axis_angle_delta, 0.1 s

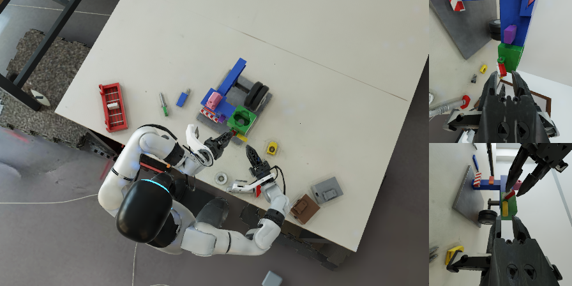R 328 -158 137, 62 79 2, -1 -2 100, 22. L 334 -86 157, 83 -38 -41, 42 -6 90, 29. Camera 27 -169 1398, 21 9 -97, 41 -91 0

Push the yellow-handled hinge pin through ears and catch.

right position: 0.0 0.0 0.0; rotation: -0.95 -0.04 0.32 0.1; gripper: 2.3
left position: -0.2 -0.1 0.9; rotation: 0.68 0.72 -0.10 0.3; gripper: 3.0
